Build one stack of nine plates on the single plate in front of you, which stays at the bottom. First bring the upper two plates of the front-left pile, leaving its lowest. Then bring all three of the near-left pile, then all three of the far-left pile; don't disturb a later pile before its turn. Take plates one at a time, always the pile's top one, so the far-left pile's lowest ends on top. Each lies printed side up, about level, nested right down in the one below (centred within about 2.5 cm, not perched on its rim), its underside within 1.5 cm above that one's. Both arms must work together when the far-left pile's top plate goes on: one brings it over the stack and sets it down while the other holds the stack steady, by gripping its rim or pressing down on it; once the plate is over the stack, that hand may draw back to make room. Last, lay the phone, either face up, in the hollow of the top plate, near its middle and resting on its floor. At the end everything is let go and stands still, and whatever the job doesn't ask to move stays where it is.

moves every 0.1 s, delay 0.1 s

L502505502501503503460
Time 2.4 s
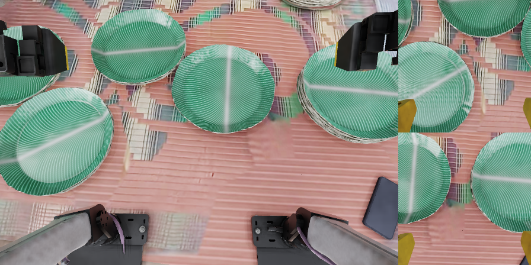C570 R570567308503588547600499497095 L433567308502590544600498499085

L503509505502506506460
L506517508503512510460
L507519511506516514460
L508522515508521519467
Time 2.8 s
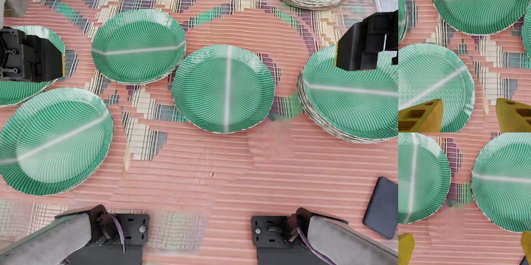C570 R570567308503588547600499497095 L435574309501590543599504490027

L508524519511524522486
L508524523512526524500
L507524526513526525500
L507522528514527526500
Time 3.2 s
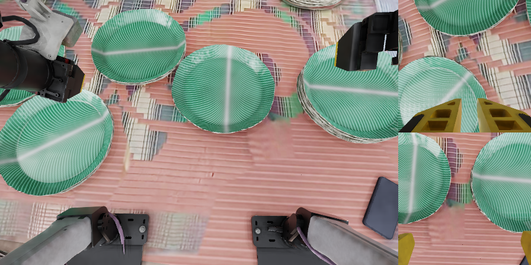C570 R570567308503588547600499497095 L441588312495587548589526462013

L507522529515527526500
L508521529515527526500
L509519530515528525500
L510518531516528525500
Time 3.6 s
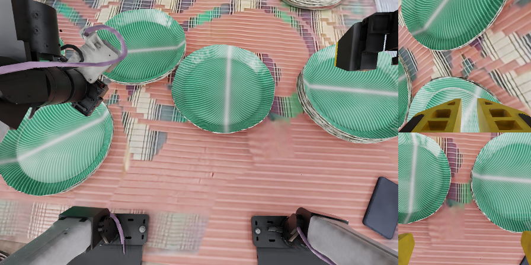C570 R570567308503588547600499497095 L444599317491583555570545444013

L510518531516528525500
L511519530515528525500
L512519531515528525500
L513524532515528524500
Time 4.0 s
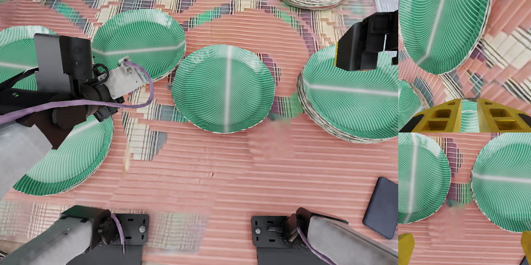C570 R570567308503588547600499497095 L447610322490575565539563433013

L513529533514528524500
L511535533513523520500
L510538534513519515500
L508531530513513509500
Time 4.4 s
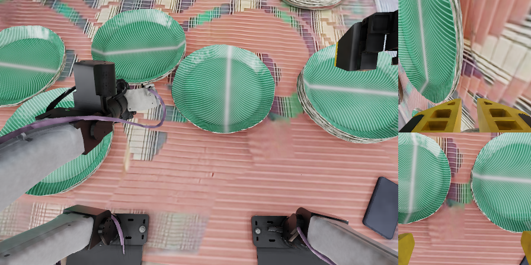C570 R570567308503588547600499497095 L449628327491571569509570429013

L506522527512508504500
L506508522512505501500
L505502517511503499500
L505503510509503499500
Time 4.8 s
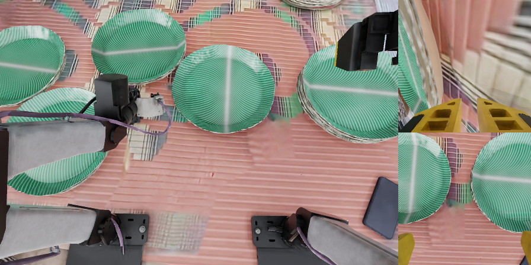C570 R570567308503588547600499497095 L450637332492567574502574433013

L504506506506502499500
L504507504504502499500
L503506503503502499500
L502507500
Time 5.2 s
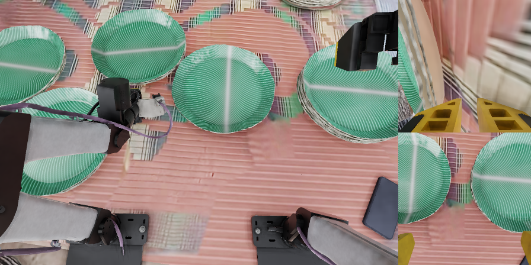C570 R570567308503588547600499497095 L450639334493563578502578437013

L502510498
L502510496
L502510495
L502511494497502500500
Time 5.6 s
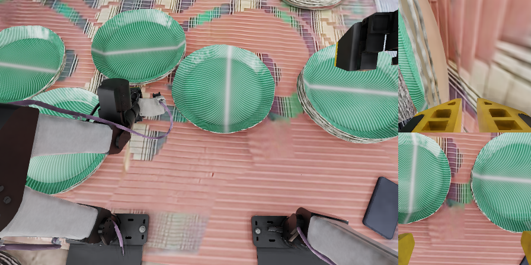C570 R570567308503588547600499497095 L451638335493561579502579439013

L502511494496502500500
L502511494496502500500
L502511493496502500500
L502511493496501500500
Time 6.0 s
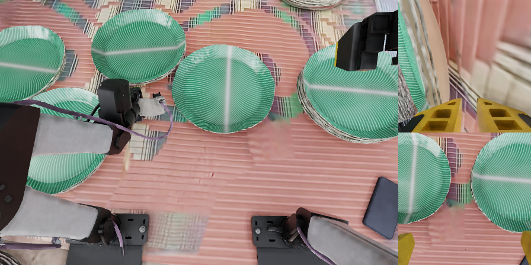C570 R570567308503588547600499497095 L451638335494560580502580440013

L502511493496501500500
L501510493495501500500
L500510493495500500500
L500510493495500500500
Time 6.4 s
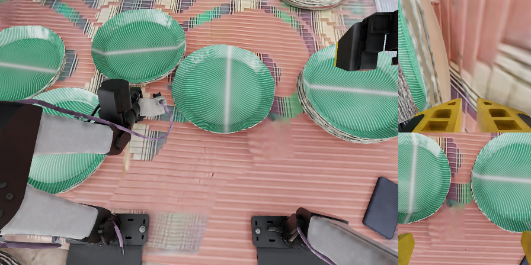C570 R570567308503588547600499497095 L451638335494559580502580441012

L500510493495501500500
L499510493495500500500
L500509493495500500500
L501509494496501500500
L500509494496500500500
L500509494496500500500
L500509494496500500500
L499508494496500500500
L499509494496500500500
L500508494496500500500
L500508494496501500500
L500508494496500500500
L500508494496500500500
L500498493496501500500
L500488493496500500500
L499479494496500500500
L499468499
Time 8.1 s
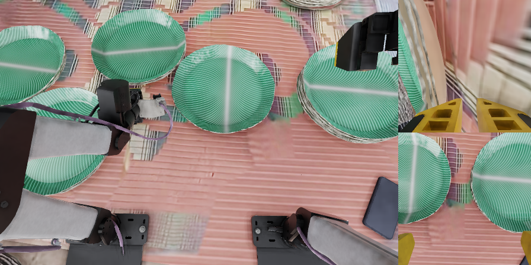C570 R570567308503588547600499497095 L451639330495567574501574433012

L498467512503499500500
L499466525508499500500
L500464531512498500500
L501464530514499500500
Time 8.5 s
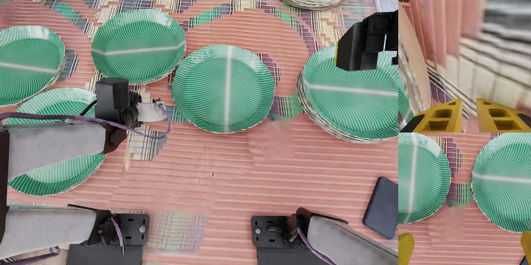C570 R570567308503588547600499497095 L451640328495573568500568427012

L500464529515498499500
L500463529516498499500
L500463529516498499500
L500463529517498499500
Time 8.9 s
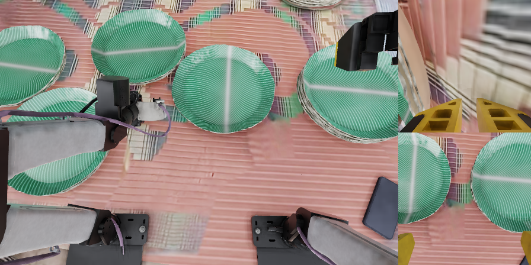C570 R570567308503588547600499497095 L451639329495573568500568427012

L500465527516498499500
L499470522514498500500
L499476516512499500500
L499482512509499500500
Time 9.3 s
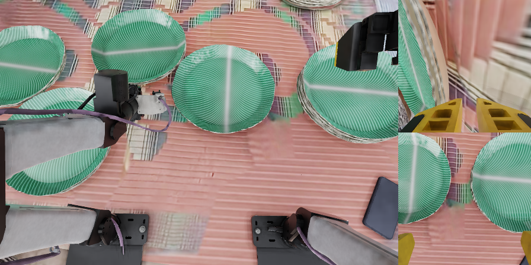C570 R570567308503588547600499497095 L452633334495566575501575434012

L499489507506500500500
L499495503
hold
hold
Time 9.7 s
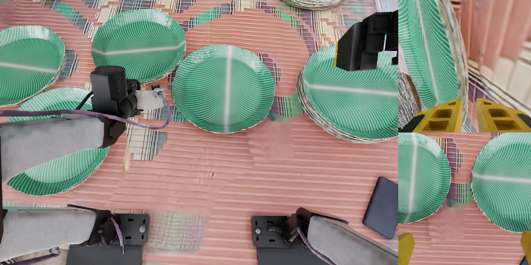C570 R570567308503588547600499497095 L452630336495563578501578437012

L499502498
L499503498
L499503498
L500503498
L500502498
L500502498
L500503498
L500503498
L500503501
L500504503498499500500
L500504505
L500504507
L500505508
L500506507
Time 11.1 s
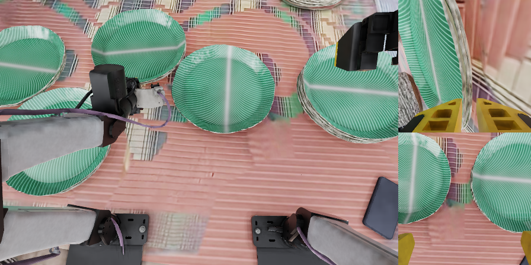C570 R570567308503588547600499497095 L452630337495562578501578438012

L500506505
L500505504
L500503503
L500503503
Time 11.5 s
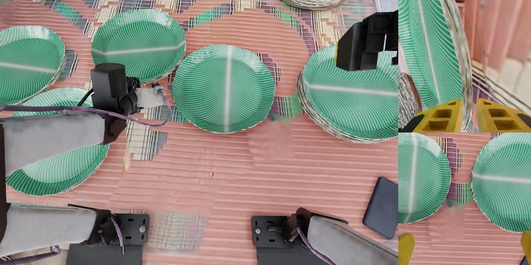C570 R570567308503588547600499497095 L452631338495563578501578437012

L500503502
L500504501
L500503500
hold
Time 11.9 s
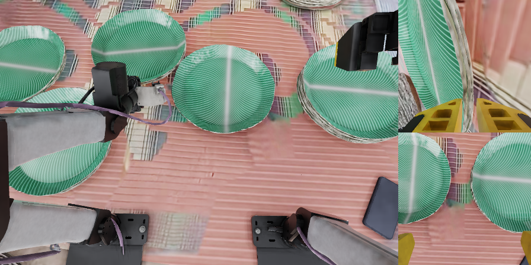C570 R570567308503588547600499497095 L452632338495564577501577436012

hold
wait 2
L500498501
L500498502
L500498505
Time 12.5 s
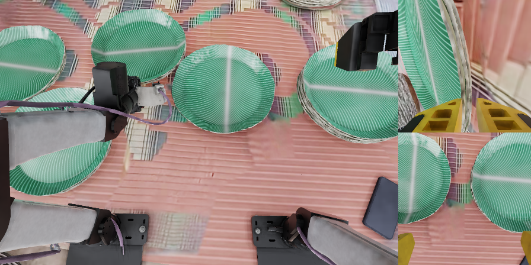C570 R570567308503588547600499497095 L452632339495564577501577436012

L499500507
L499502507
L500503506
L500501504
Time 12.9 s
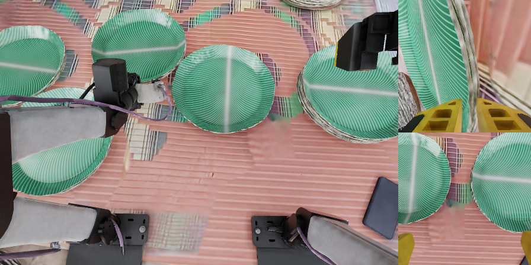C570 R570567308503588547600499497095 L451632341494564577502577436012

L500500504
L500500503
L501500502
hold
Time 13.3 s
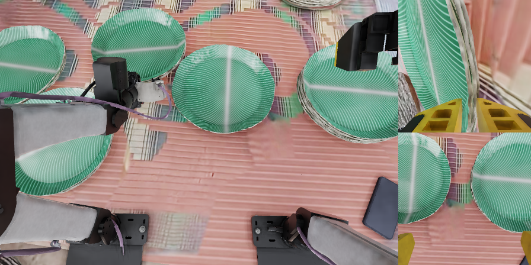C570 R570567308503588547600499497095 L451632342494564577502577436012

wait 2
L501500501501501500495
L501500501501501500495
L501499501501501500495
L501498501
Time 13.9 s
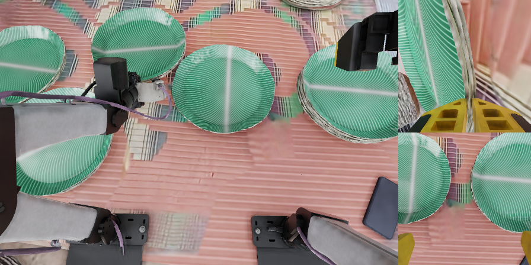C570 R570567308503588547600499497095 L451632342494564576502577436002

L501498501
hold
hold
hold
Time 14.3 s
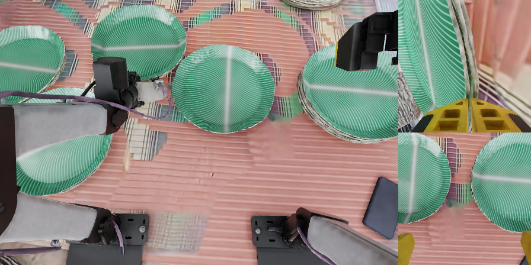C570 R570567308503588547600499497095 L451631342494563577502577437002

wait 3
L501496499
L500491499
L500492499
L500492499
L500493500
L500493500
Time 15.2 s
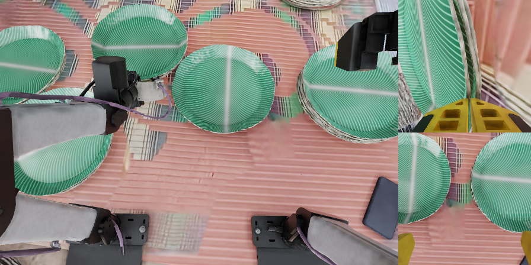C570 R570567308503588547600499497095 L451631342495564577501577436002

L500493500
L500493500
L500494500
L500496501
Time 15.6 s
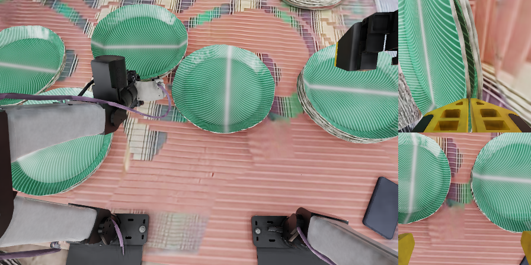C570 R570567308503588547600499497095 L451630342495564577501577436001

L500498501
L500498501
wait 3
L501490500
L502480499
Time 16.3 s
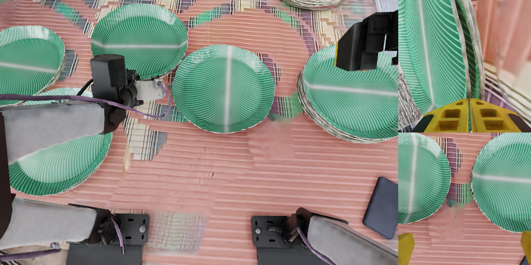C570 R570567308503588547600499497095 L451628341495564577501577436001

L509468494500502500500
L516463489500504499500
L531473475498509499500
L544486463495512499500
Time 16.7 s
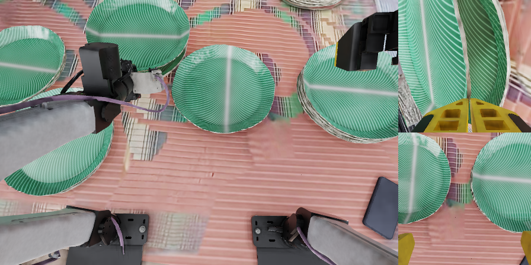C570 R570567308503588547600499497095 L455615340498560580499580440001

L556502452493516499500
L560513445492516499500
L558521442491516500500
L556522444492514500500
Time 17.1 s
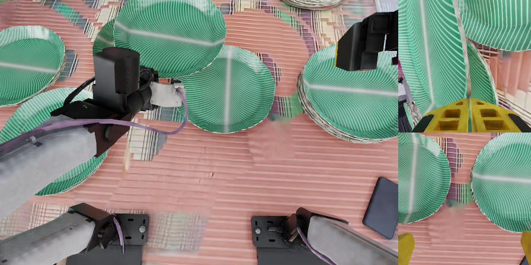C570 R570567308503588547600499497095 L478612325518561577486579440001

L547521452494511500500
L540522458495509500500
L529525467496506500500
L523526473497503501500
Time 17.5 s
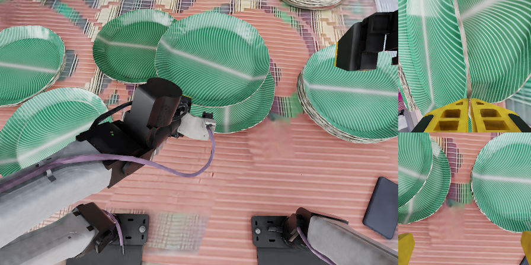C570 R570567308503588547600499497095 L496615310533564569476576440001

L515524482498501500500
L512522488499500500500
L505517494
L500512498500497500500
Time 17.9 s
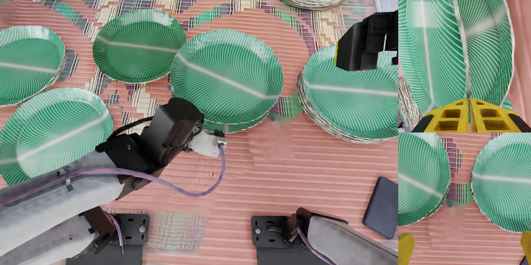C570 R570567308503588547600499497095 L501620305536565566473575440001

L497510500500496500500
L497510500500497501500
L496511499499497501500
L496511499499497501500
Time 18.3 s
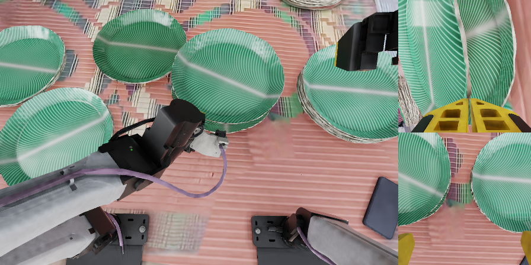C570 R570567308503588547600499497095 L501619305536565567474576441001

L496510498499498501500
L498506499
hold
hold
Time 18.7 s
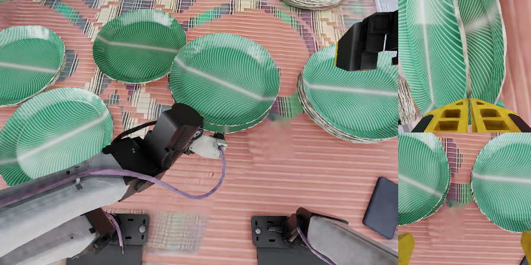C570 R570567308503588547600499497095 L500622305534566567475575439001

hold
hold
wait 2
L500509499
L500517499
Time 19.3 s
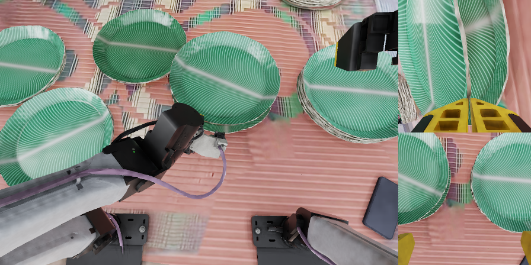C570 R570567308503588547600499497095 L500623305534565568475576439001

L499524499500501499500
L500524500
L503515503502502497500
L506507504503502496500
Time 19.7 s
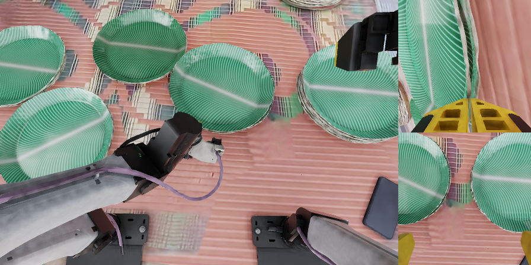C570 R570567308503588547600499497095 L499632304533567567474575439001

L505502503503502497500
L503500502502502498500
L503498501501502499511
L502498501501502499512
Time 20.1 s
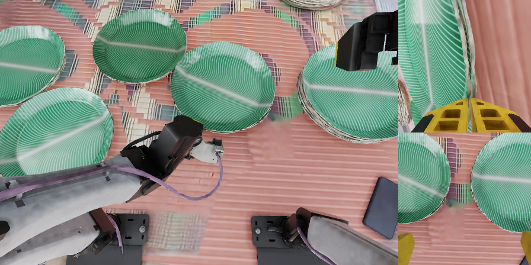C570 R570567308503588547600499497095 L500632304535565568475576440004

L502499500500502500508
hold
hold
hold
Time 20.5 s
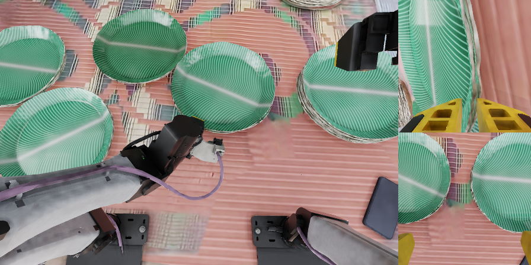C570 R570567308503588547600499497095 L501632304536564568475577441012

L494498490
L488495482
L477481480500497501500
L470469484500495501500
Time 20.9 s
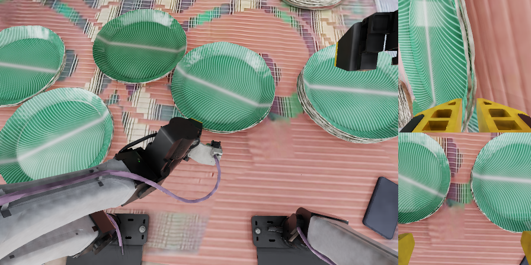C570 R570567308503588547600499497095 L498629301537564568475577441012

L453472507499487503500
L436485525497481505500
L425498542496476508500
L428499546497478507500
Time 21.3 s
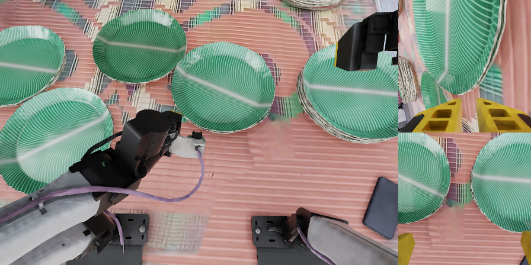C570 R570567308503588547600499497095 L479621308522563575486578439012

L438496548499481505500
L442494550501482503500
L453499550503486502500
L461504550505488501500
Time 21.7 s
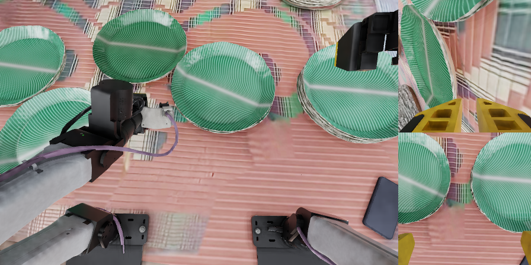C570 R570567308503588547600499497095 L457624323499567574498574433012

L479513544506494501500
L492518539506498500500
L501510535507501499500
L503500535508501498500
